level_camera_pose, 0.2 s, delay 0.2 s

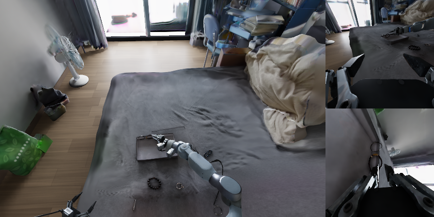R -79 1055 601, -78 28 57, -11 -94 31, 19. L -413 959 164, 42 26 87, 90 -2 -43, 101. Camera 1113, 0 76 64, 100 0 0
R480764400422528557489406531019 L397740291542526587590498457101

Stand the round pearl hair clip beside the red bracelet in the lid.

R489761387428535560497412548019
